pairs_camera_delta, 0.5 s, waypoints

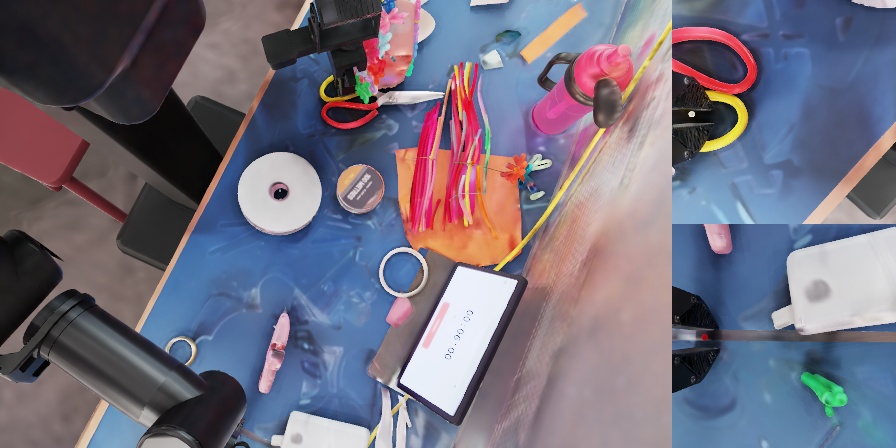R -176 350 812, 0 18 98, -40 90 -17, 16. L 14 -264 923, 0 17 98, -29 -94 17, 12. Camera 875, 0 -18 -98

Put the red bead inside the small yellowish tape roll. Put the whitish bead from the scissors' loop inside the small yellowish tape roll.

R: position x=+0 y=+0 z=+0 rotation rx=+0.1 ry=-0.1 rz=+0.0 grip=-1 | L: position x=+0 y=+0 z=-2 rotation rx=-0.5 ry=-0.6 rz=-0.3 grip=-1
